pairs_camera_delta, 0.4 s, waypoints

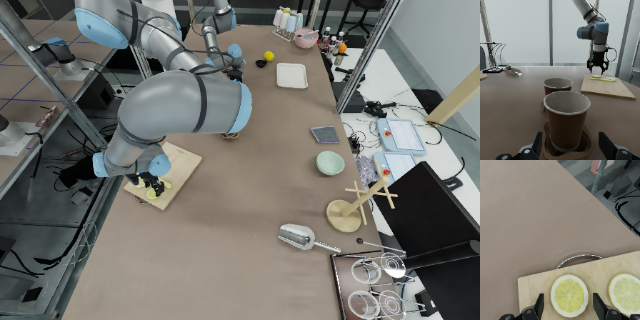R -404 143 955, -19 75 63, -78 -51 37, 74. L -51 -329 1229, -16 94 -29, -99 -14 8, 83. Camera 914, 1 -57 -82

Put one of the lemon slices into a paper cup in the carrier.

R: position x=-5 y=+14 z=+16 rotation rx=+3.7 ry=+2.0 rz=-0.8 grip=-1 | L: position x=+0 y=+0 z=+0 rotation rx=+0.0 ry=+0.0 rz=-0.1 grip=+1
